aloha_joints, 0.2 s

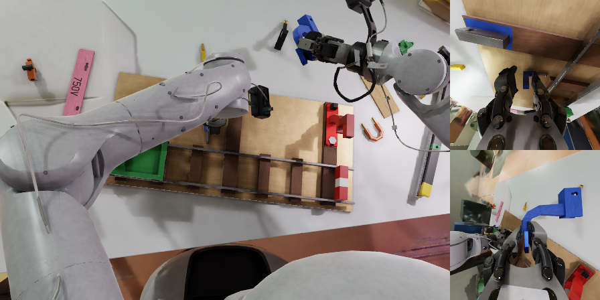R joints -36 -49 33 -87 7 11 33, 549 -76 193, 51 67 -53, 30 -72 -63, 13. L joints 18 -66 2 -78 39 -27 -65, 428 106 40, 9 -1 -100, -100 -4 -9, 28. Camera 155 195 868, 23 -14 -96, -3 -99 14
[0.322, -1.157, 0.034, -1.355, 0.674, -0.471, -1.126, 0.23, -0.628, -0.852, 0.572, -1.520, 0.122, 0.184, 0.576, 0.11]

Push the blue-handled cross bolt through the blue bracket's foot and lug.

[0.327, -1.155, 0.036, -1.360, 0.679, -0.466, -1.124, 0.00, -0.628, -0.852, 0.572, -1.520, 0.122, 0.184, 0.576, 0.00]
